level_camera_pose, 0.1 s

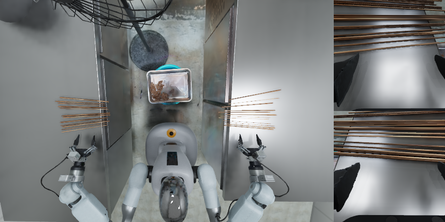R 459 769 -249, 0 51 86, 100 0 0, 92. L -494 770 -261, 2 52 85, 100 -3 -1, 92. Camera 1600, -2 99 -14, 100 2 0
R615692188500551586600500500092 L377693185502552585600497499092

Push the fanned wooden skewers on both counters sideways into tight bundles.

R615693188500551586600500500092 L375693184502552585600497499092
